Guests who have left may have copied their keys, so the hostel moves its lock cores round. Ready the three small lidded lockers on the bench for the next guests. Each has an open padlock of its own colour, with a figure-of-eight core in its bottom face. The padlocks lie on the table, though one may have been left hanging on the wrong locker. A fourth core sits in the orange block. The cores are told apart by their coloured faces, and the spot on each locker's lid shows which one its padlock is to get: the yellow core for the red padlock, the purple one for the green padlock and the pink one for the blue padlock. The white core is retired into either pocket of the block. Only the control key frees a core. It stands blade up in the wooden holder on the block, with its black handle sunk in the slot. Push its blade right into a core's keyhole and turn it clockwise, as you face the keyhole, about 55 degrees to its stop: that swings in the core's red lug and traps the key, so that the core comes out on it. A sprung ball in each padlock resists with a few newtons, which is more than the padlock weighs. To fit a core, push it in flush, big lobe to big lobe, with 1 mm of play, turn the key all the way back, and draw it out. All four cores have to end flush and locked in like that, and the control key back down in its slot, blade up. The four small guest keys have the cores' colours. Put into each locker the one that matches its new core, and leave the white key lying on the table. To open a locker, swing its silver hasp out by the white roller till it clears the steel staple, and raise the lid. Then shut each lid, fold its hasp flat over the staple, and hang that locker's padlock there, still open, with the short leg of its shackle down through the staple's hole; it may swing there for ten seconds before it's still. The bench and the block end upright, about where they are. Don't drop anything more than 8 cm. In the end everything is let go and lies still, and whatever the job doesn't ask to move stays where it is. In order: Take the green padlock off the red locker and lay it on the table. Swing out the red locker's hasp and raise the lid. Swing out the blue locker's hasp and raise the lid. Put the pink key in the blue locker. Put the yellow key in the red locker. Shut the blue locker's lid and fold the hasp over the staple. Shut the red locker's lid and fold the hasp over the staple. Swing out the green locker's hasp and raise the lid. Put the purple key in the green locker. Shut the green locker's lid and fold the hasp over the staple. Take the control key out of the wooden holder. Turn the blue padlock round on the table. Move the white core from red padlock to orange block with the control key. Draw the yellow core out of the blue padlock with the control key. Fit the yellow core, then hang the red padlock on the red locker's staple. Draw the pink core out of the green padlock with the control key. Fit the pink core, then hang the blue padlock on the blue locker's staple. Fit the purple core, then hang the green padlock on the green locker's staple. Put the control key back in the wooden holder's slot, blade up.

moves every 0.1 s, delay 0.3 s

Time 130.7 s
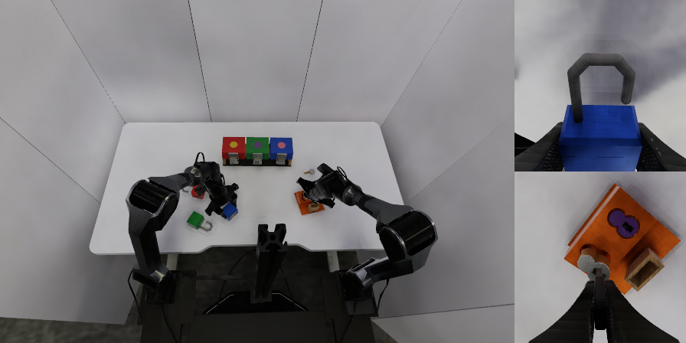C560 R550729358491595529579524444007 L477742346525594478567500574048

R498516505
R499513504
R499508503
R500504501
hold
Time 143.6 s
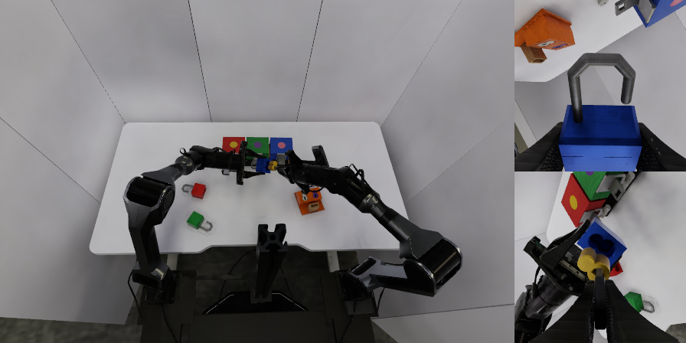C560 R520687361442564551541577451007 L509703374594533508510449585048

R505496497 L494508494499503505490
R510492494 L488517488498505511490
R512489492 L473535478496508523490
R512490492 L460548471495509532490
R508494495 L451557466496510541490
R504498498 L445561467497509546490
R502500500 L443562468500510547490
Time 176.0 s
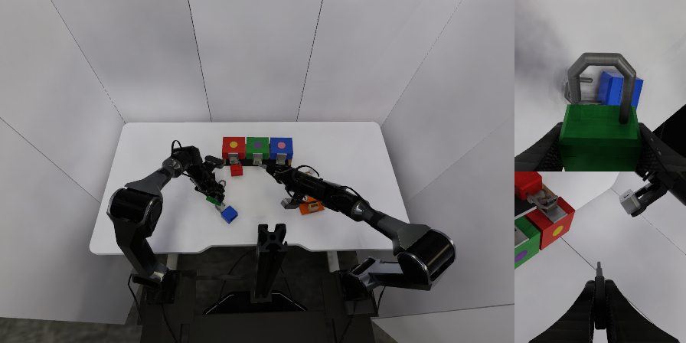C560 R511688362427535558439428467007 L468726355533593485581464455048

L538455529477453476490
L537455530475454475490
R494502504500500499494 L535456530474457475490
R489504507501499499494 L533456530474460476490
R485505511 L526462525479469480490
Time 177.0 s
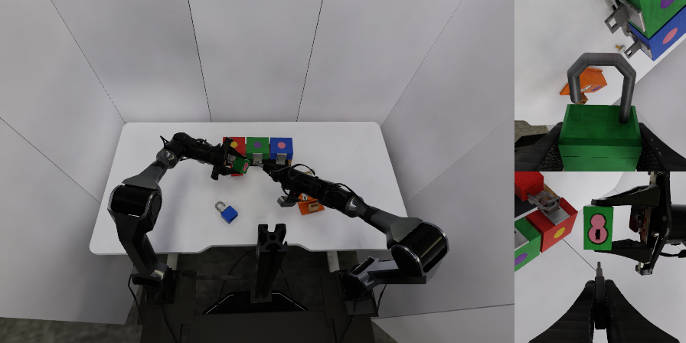C560 R509691365427536559438429467007 L490704375580559509535441573048

R495498502 L507485502502499496490
R495499502 L506485502503500497490
R496499501 L505487502503500497490
R497498500 L503489501
R498498500 L502492500
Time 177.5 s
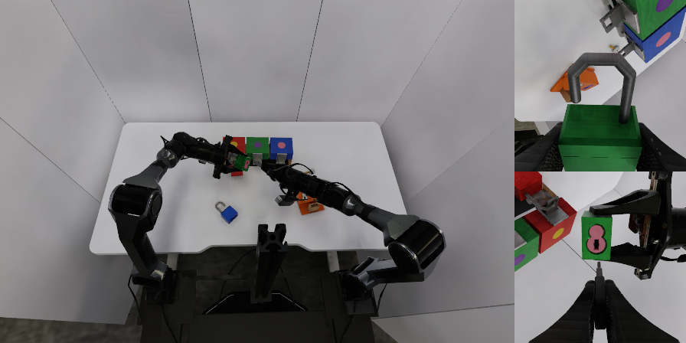C560 R507691366427536559438429467007 L491702376581557511531442576048

R499499500 L501495499
L500498499
hold
hold
hold
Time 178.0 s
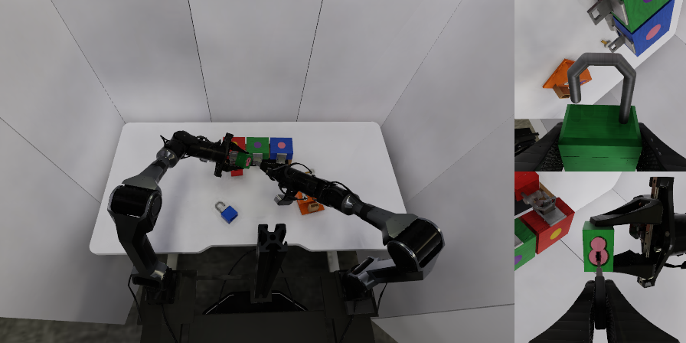C560 R507691366427535558439428466007 L492699377582555512529440575048

R498501501
R497502503499501500494
R495502504
R494503505
R496503504
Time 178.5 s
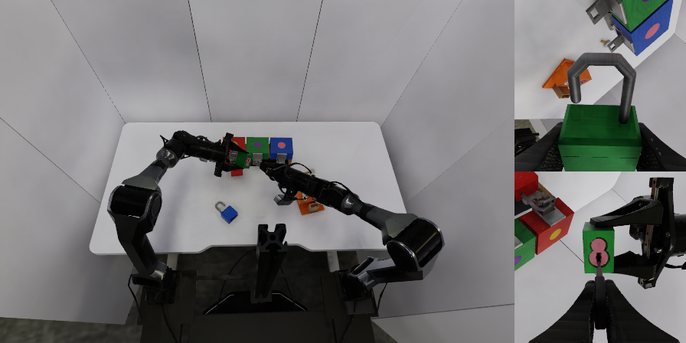C560 R506691366427535558439428466007 L492699377582555512530440574048

R498502502
hold
hold
hold
hold
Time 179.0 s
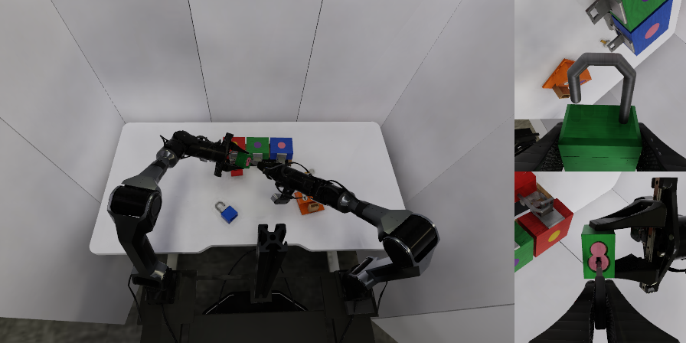C560 R504692367427535558439428467007 L492699377582555512530440574048

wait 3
R498503503
R494504506
R491505508
R490505508
R490504508
R490505508501500501494
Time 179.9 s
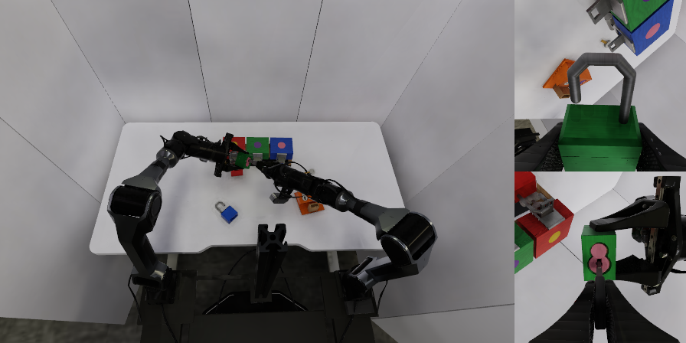C560 R503693368427536558439428467007 L492699377582555512530440574048

R494503505
R497501502
hold
hold
hold
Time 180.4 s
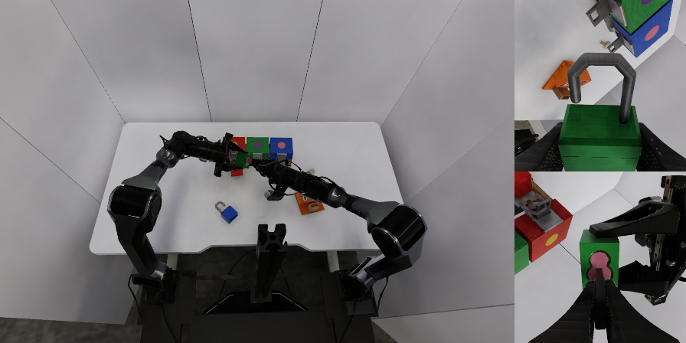C560 R500694371427535559438429467007 L492700377582556513529440574048

hold
hold
hold
hold
hold
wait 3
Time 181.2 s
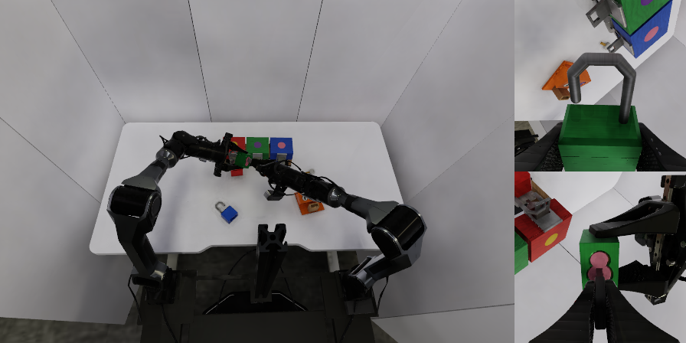C560 R499694371427535559439428467007 L491700377582556513529440574048

R500500500495502504494
R500501500490504508494
R500500500480508516494
R500500500472512522494
R500500500465515528494
R500500499462517531494
R500500499462517530494
R500499499464516529494
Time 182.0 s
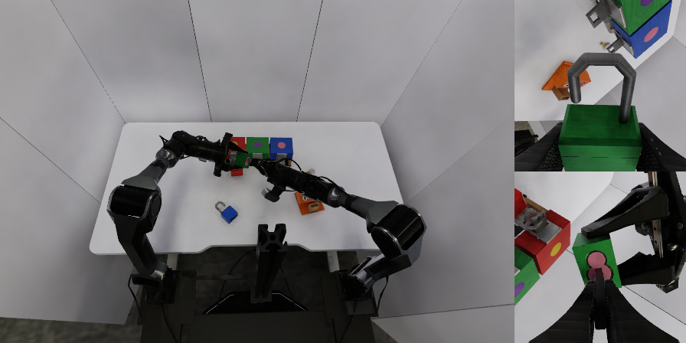C560 R499694371427535559450414490007 L491700377582556513529440574048

R501499499471512522494
R501499499478509517494
R501499499488505509494
R501499500495503504494
R501499500501500498494
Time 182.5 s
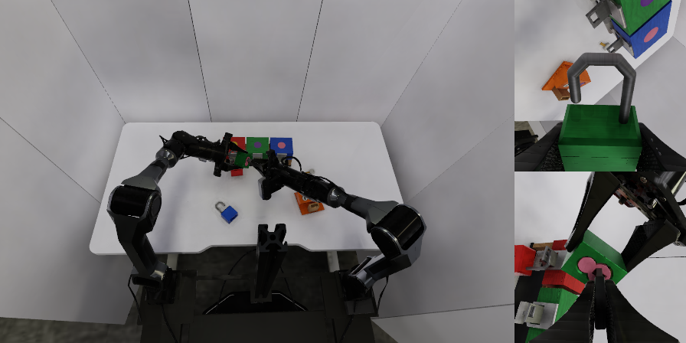C560 R499694371427535558488409540007 L491700377582556513529440574048

R502499500505499495494
R503499500507498493494
R503499500509497492494
R506496495506498494494
R510493490504500496494
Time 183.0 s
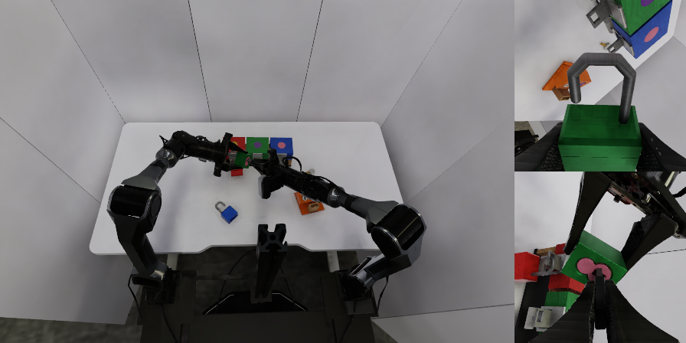C560 R499694371427535558490410542007 L491700377582556513529440574048

R512491487502501497494
R513489486501502497494 L498500502
R513486487500504498494 L495501506
R514484487500505498494 L493502509501496502490
R514483486500505498494 L493503510501496502490
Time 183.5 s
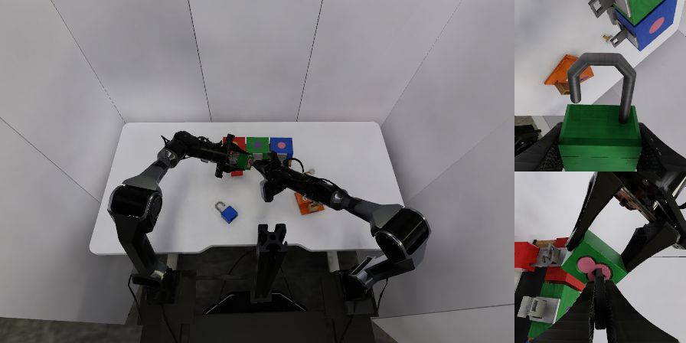C560 R501694369428536559483408536007 L493699375583555510531440574048

R515482485501505499494 L492504511501496502490
R512485489501503500494 L492505511500496502490
R507490493 L495505507500497502490
R505493496 L499504500
R504494497 L501503497
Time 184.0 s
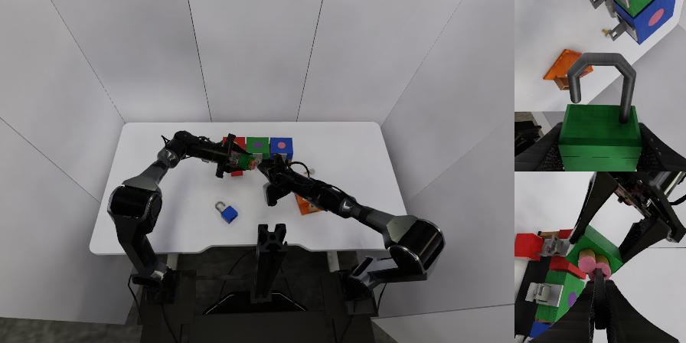C560 R505689364432539563482409537007 L493698375583554510530439574048

R504494497 L502502497
R504494497 L502502497
R503495498 L502501497
R502497499 L502501498
L502501498
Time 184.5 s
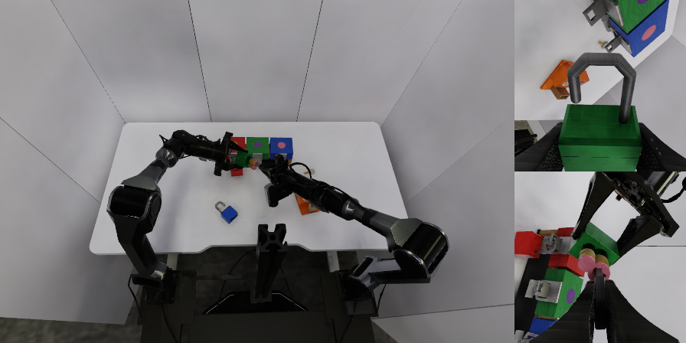C560 R506689364433539563482409537007 L492699377582555513529439574048

L501500498
hold
hold
hold
R505498496 L491508498498499503490
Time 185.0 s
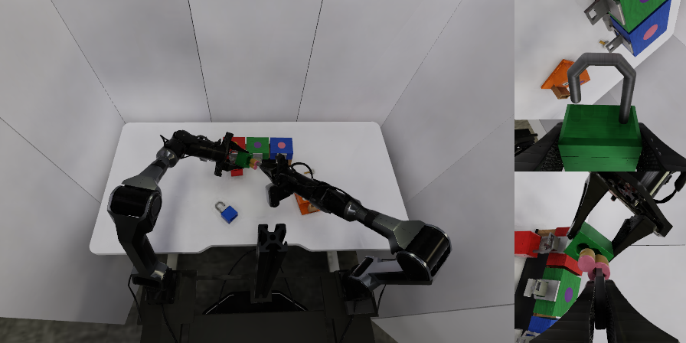C560 R507687363433538563483409537007 L492699377582556513529440574048

R510496492 L482515497496498506490
R512494490 L466530494491496512490
R512494490 L453540491488494517490
R509496494 L443550488484491521490
R505499498 L439554485482489523490
R502501500 L438556485482486524490
R501501501 L437559487482484525490
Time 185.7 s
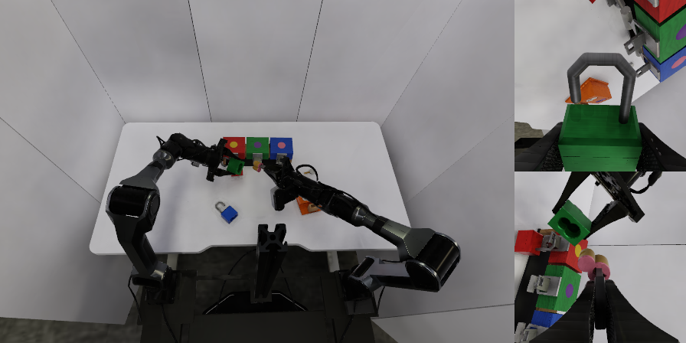C560 R510685359432538563483408536007 L482709374573567509534452581048

L436559489483484525490
L436556489484485524490
L446547491488489519490
L457538492492492514490
L474530496496496508490
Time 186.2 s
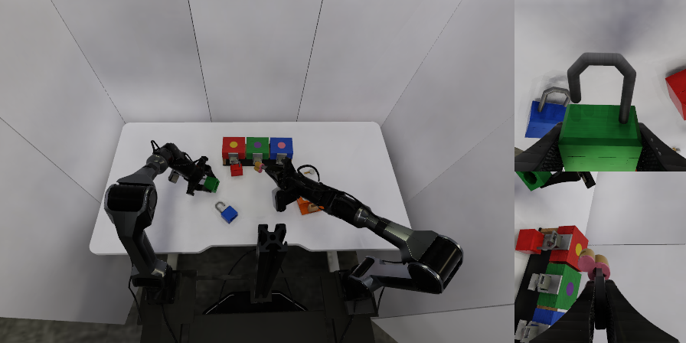C560 R511685359432538563482408536007 L458731367547588498529486595048

L486525498498498504490
L493522500
L496521500
L496515500
L497509500
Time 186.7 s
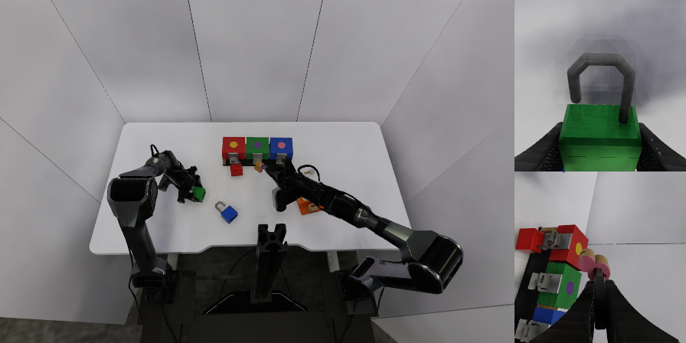C560 R511685359432538563482408536007 L446745364534594492522500597048

L498504500
L498503500
L498503500
L498502500
L498501500500499500516
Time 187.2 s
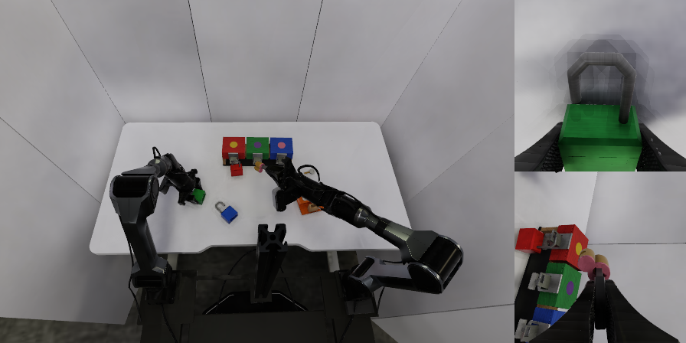C560 R511685359432538563482408536007 L446749364533594492523500597048

L498501500500500501516
L499502500500500501514
hold
hold
hold
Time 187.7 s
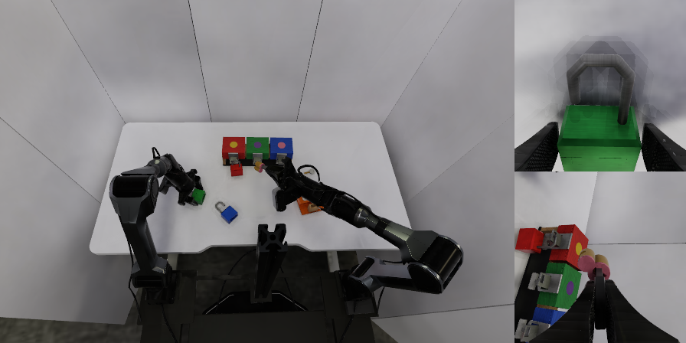C560 R511685359432538563482408536007 L446749365533594493522500598062

hold
L497490499
L495481500
L500470498500503500500
L506463497500505499500
L528466486501515500500
L547472476501524501500
L561472468501531501500
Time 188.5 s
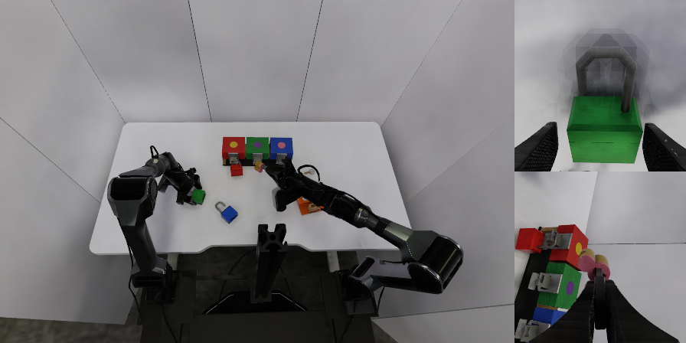C560 R511685359432538563482408536007 L445745364533594492523501597063

L563471464501533501500
L552477468500527500500
L542484475500521499500
L526498485499512499500
L515509492500506500500
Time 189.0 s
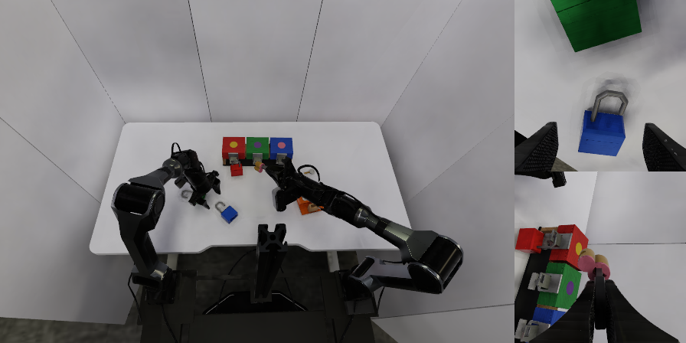C560 R511685359432538563482408536007 L465734354527594482556500583063

L507508497
L504505500
L502501500
L502500500
L502500500
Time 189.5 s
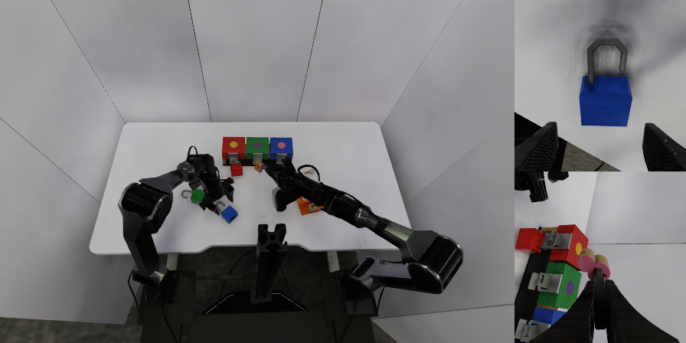C560 R511685359432538563482408536007 L473734348525594477567501574063

L502500500
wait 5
L503508499
L505517497
R502501499493505501494 L506526495
R504502498487508503494 L507531493
R509502497478516508494 L507530493
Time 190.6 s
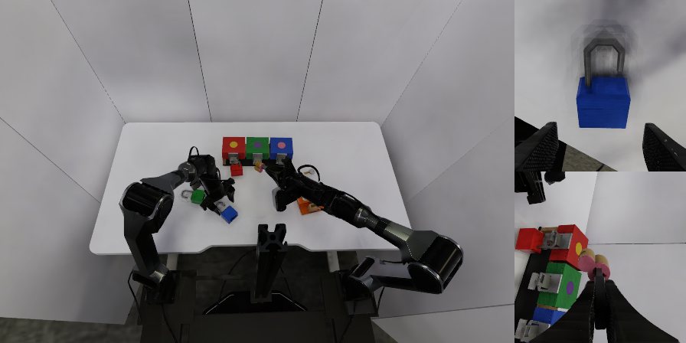C560 R511685359432538563482408536007 L474736348524594477568500574063

R511499495472522512494 L507527494
R515495496468528518494 L505516497
R517492497466533522494 L503507498
R518492498467534525494 L501502499
R516494498467534529494 L501501498
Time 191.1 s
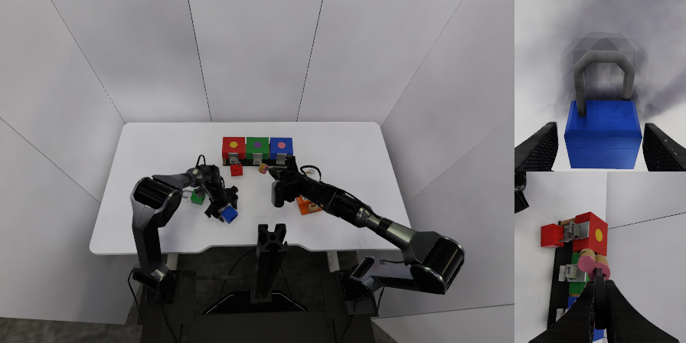C560 R514687359442550564498420560007 L476748346524594478568500573063

R512496498467533532494 L500500498
R509498497467532533494 L500500498
R508499498468531534494 L500500498499499499460
R508500499468531534494 L500500499499500500460
R508500500469531534494 L500489499500500500460
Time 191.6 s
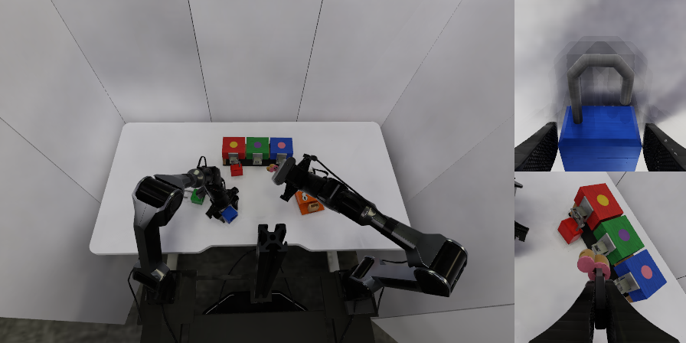C560 R520685358453562563554464576007 L477749346524594478568500573063

R507499501469531535494 L499477500500500500460
R507498501469531534494 L508465508499496493460
R506498500469531534494 L517456517499492487460
R506498500469531534494 L534445531502486473490
R505498500468531534494 L546438540506482462490
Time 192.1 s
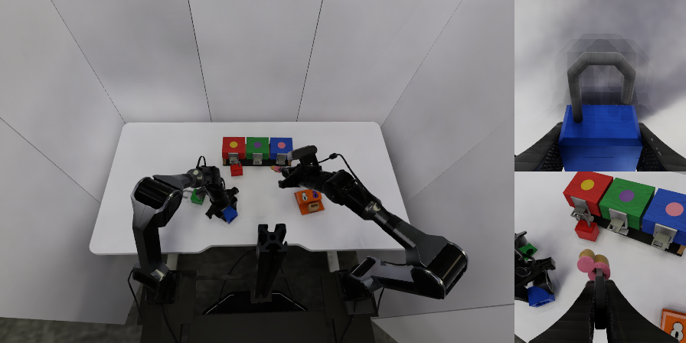C560 R524687359451567555586527544007 L477746346525594477568500574048

R504497499468530534494 L553430543509482455490
R503497498467530534494 L555425544512483452490
R500498499471525530494 L553425544511486454490
R497501499474521526494 L551427542509489456490
R490508502484512516494 L539440533506494465490
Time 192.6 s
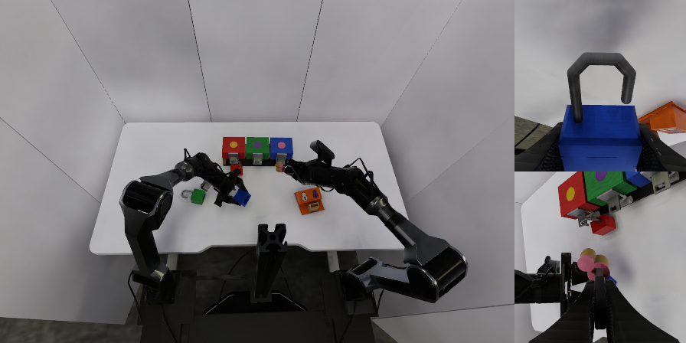C560 R526686359444567549568571482007 L492727357564576490545474585048

R484517506490505508494 L529453526504497473490
R488518505495501502494 L516469515503499484490
R493513503 L508479507502500491490
R497508500 L503484502502501495490
R498506499 L503485501502502496490
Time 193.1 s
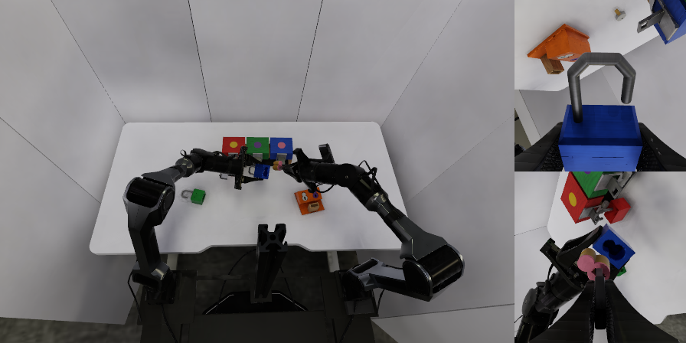C560 R525686361437563547540577450007 L508709371591540507515452587048

R498506499 L503486501502502496490
R498506499 L502486501502502496490
R499505499 L501488500502501497490
R499504499 L501492501
L500495501
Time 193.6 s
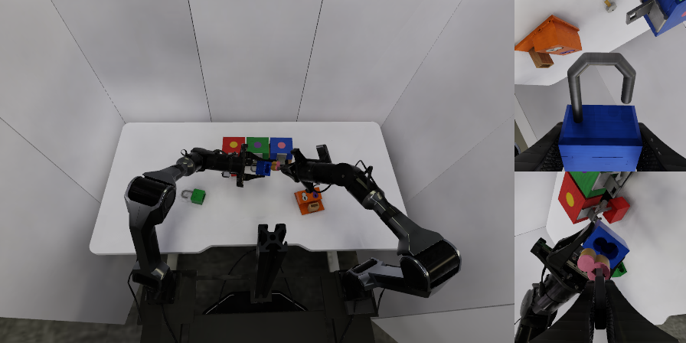C560 R523688362437563546539576448007 L509706373593535507512451586048

L500496501
L500497500
L500498500
hold
hold
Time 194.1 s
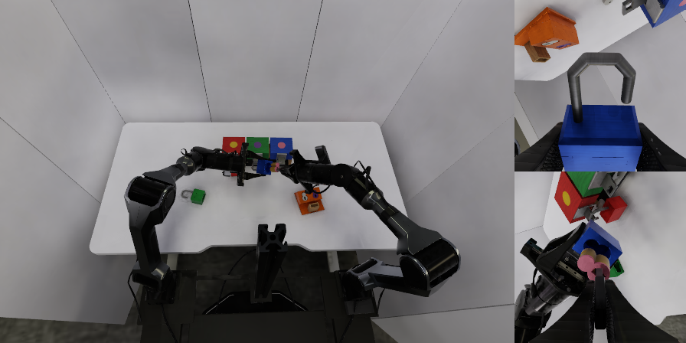C560 R523689361437564545540576448007 L510704373594533507511450586048

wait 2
R498502501
R495505503501500499494
R494507504
R494507505
R497504503
R499501502
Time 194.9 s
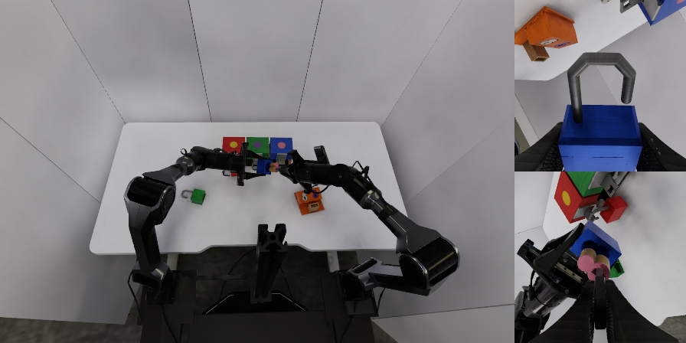C560 R522690362438564545540576449007 L510704373594533507511449586048

hold
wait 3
R496502504
R492503508
R489506510
R487506511
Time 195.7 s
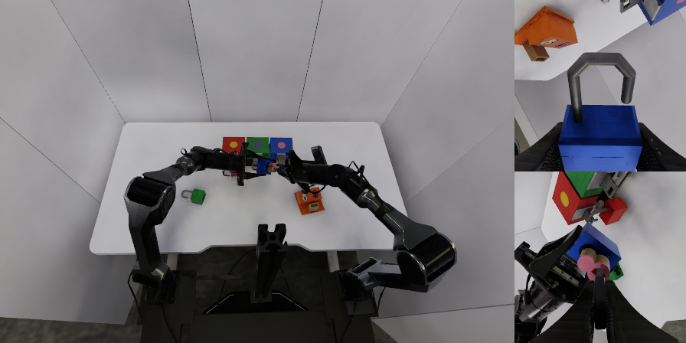C560 R521692363438564545541576449007 L510704373594533507511449586048

R488509510
R489511509
R493508506
R496505503 L502498496
R498503501 L502498496
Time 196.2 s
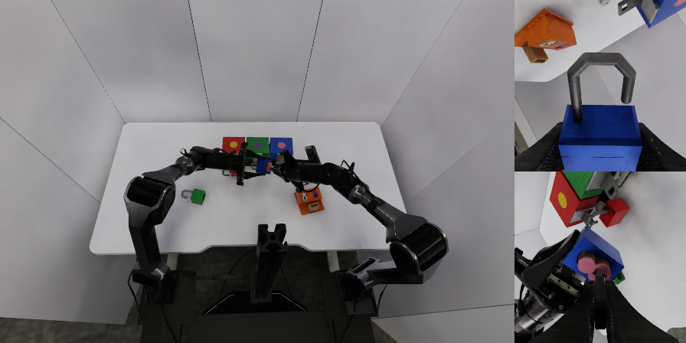C560 R517695366438564546540576449007 L509704374594534508510449586048

R499502500 L502498496
L502499496
hold
hold
R500500500504496496494
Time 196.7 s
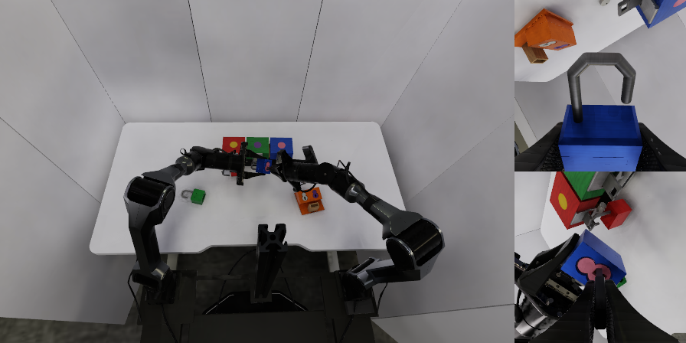C560 R515697367438564546540576449007 L509704373594533508511449586048

R500500500508491492494
R500500500517483486494
R499500500524476480494
R499500500530469475494
R499499500534466473494
R500499501533466474494
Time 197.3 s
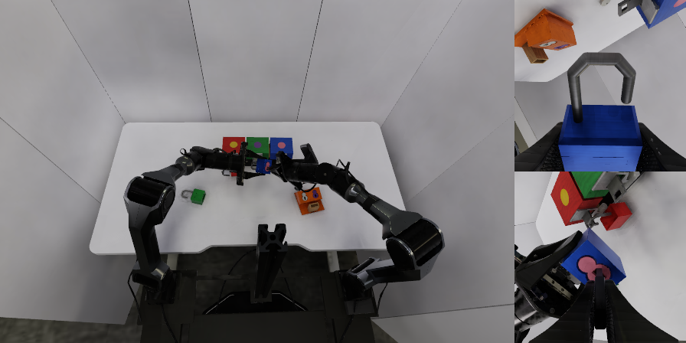C560 R515697367438564546548577458007 L509704373594533508511449586048

R500499501531468475494
R500499500524476481494
R500499500518482486494
R499499501510490492494
R499499501506495496494
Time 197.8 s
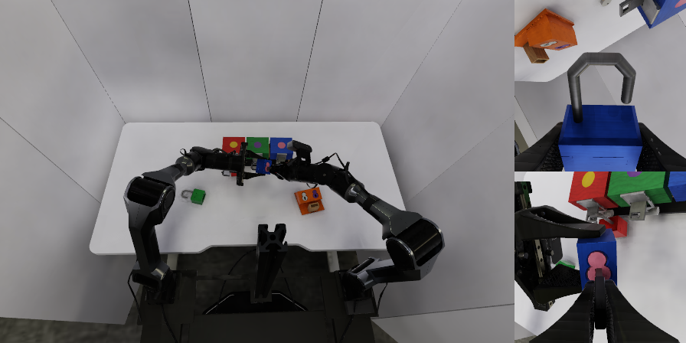C560 R515697367439565545578558523007 L509704373594533508511450586048

R501498501499502501494
R502498501495506504494
R503498501492509506494
R503497500491510507494
R508489494494507506494
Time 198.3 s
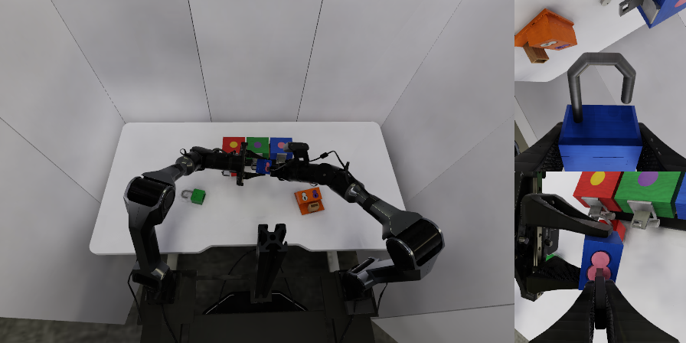C560 R515697366439565545579550536007 L509704373594533508511449586048

R514481489498504504494
R518480486500502501494
R519481487500501500494 L498502503
R514487492 L498503505
R509493495 L498503504
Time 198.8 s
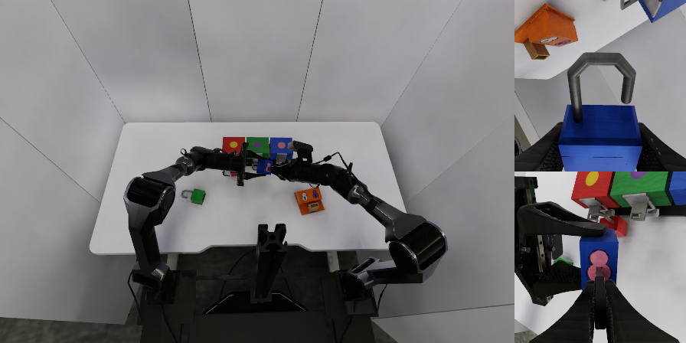C560 R517695365438565545578558524007 L510703372594532507511449585048

R504497495 L498503504
R503497496 L498503504
R503497496 L498503504
R503497496 L498503504
R503498497 L499502503
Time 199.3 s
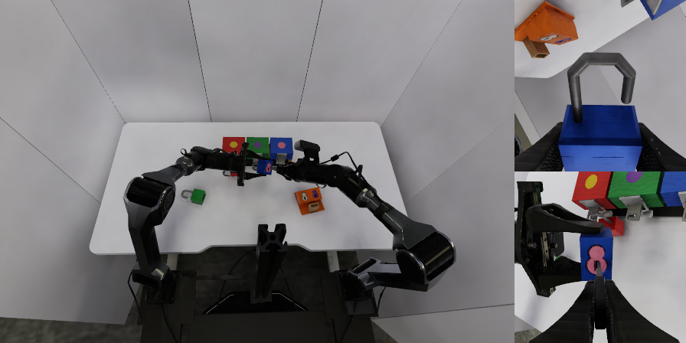C560 R520691363439564546578558524007 L510703372594532506512449585048

R502500498
hold
hold
hold
hold
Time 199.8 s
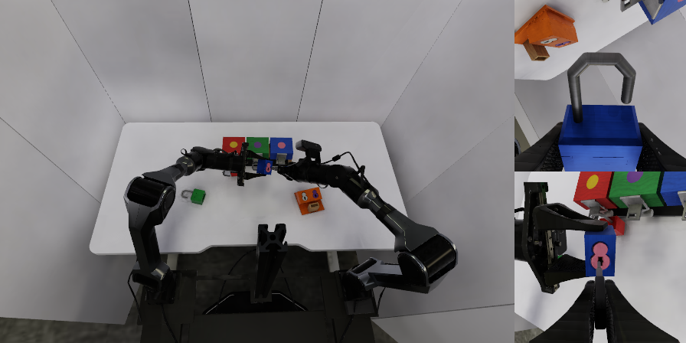C560 R521690362439564546578558523007 L510704373594533507511449585048

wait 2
R507492494 L502505500505500504490
R514485489 L504510501510500509490
R528502490497500492494 L506519504521500517490
R539524494494500485494 L510524504530501524490
R551548497492498474494 L512526504537501529490
R558562498492496467494 L512528504539500532490
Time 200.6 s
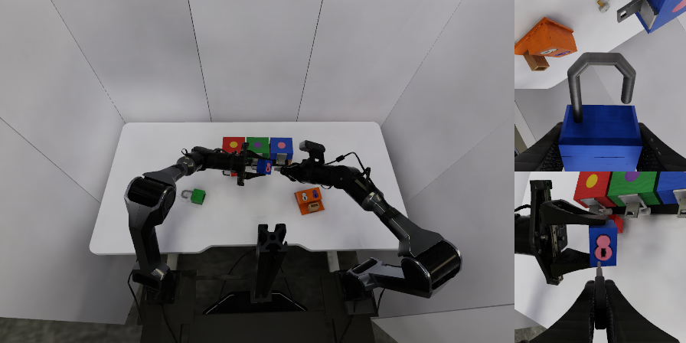C560 R523688361439564546578558523007 L510705374593536509512448584048

R563568499492494463494 L510528505538500533490
R566570499491494461494 L508526506537499532490
R558563499491495467494 L505521507533499528490
R550557500491497473494 L502518506529499526490
R529545504494499485494 L501517506524498524490
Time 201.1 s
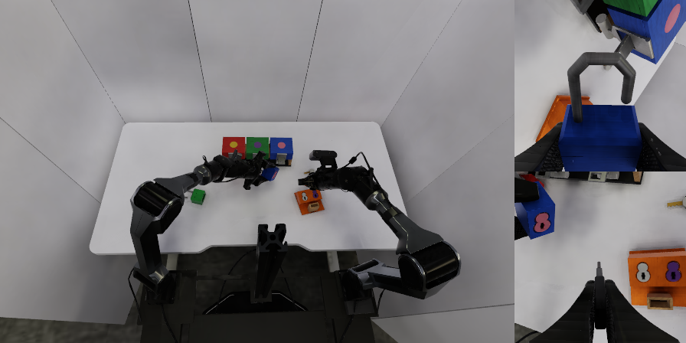C560 R543704359463584539593531522007 L515717376574560530538426555048

R511536508498500493494 L500517506523498523490
R501522509 L501516507526498526490
R499512506 L503514509529498529490
R498506504 L505511510534499535490
R498505502 L506508510536499538490
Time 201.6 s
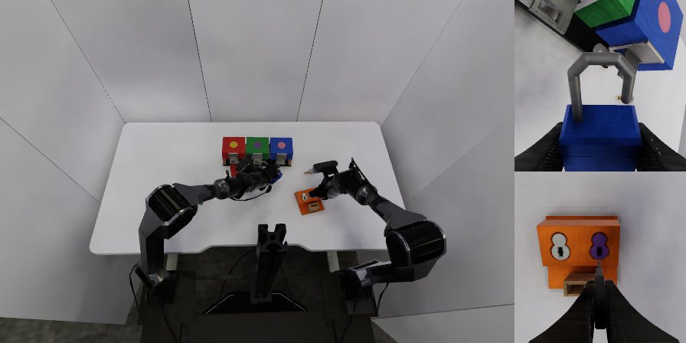C560 R561726359492596529597500525007 L518725377549567556566430526048

R498504502 L506507510537497540490
R499504502 L507506509537496541490
R499504501 L505504510532496537490
R499502501 L503502511527496533490
L499496519518496521490
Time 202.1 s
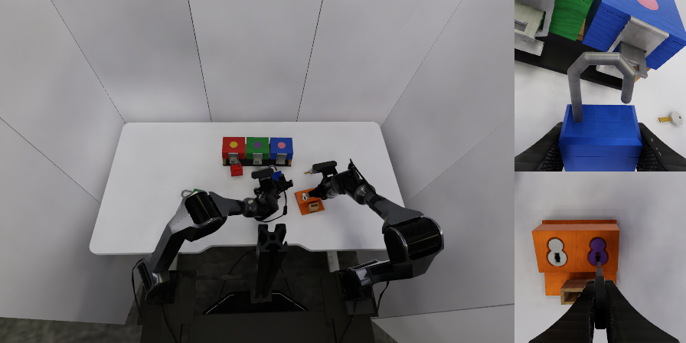C560 R561727360493595529597500525007 L522734380519555582593465502048

L496491525512497511490
L495487520508498504490
L494486513506498502490
L496487507506499502490
L498488504506500502490
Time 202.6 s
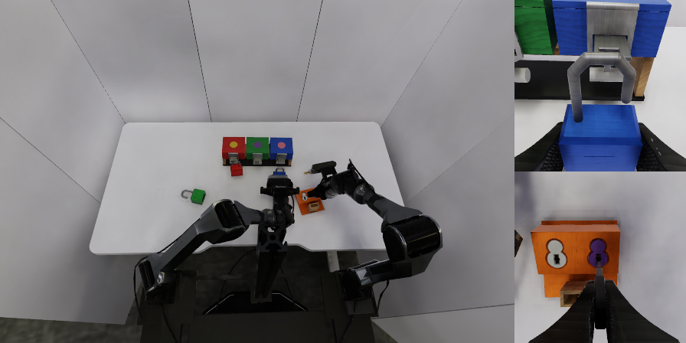C560 R561728360493595529597500525007 L525740384503538592600497498048

L499488503506500502490
L499488502505500502490
L499490502505500502490
L499493501503500501490
L500495500
